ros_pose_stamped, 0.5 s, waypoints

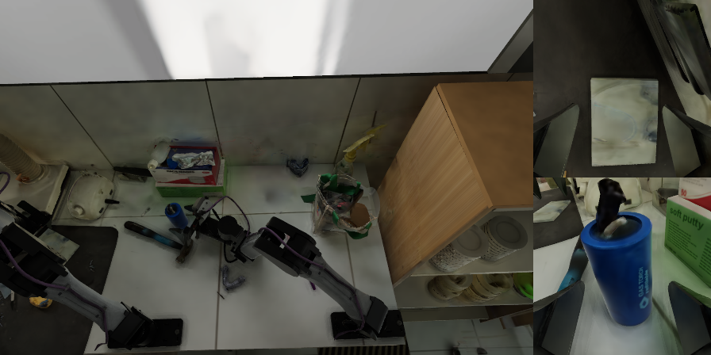R 331 243 42, 41 90 12, 91 -40 -13, 87. L 283 693 43, 23 35 -91, 84 -54 0, 87. Camera -91 -28 991, 51 -1 -86, -4 -100 0
right_pose: {position: {x: 0.3307, y: 0.2428, z: 0.0424}, orientation: {x: -0.582, y: -0.322, z: -0.602, w: 0.443}}
right_gripper: {position: 0.0867}
left_pose: {position: {x: 0.2826, y: 0.6930, z: 0.0434}, orientation: {x: -0.858, y: -0.468, z: -0.187, w: 0.099}}
left_gripper: {position: 0.0868}

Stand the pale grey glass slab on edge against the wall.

right_pose: {position: {x: 0.3177, y: 0.1993, z: 0.1334}, orientation: {x: -0.545, y: -0.316, z: -0.630, w: 0.454}}
right_gripper: {position: 0.0869}
left_pose: {position: {x: 0.2824, y: 0.6862, z: 0.0254}, orientation: {x: -0.862, y: -0.470, z: -0.167, w: 0.089}}
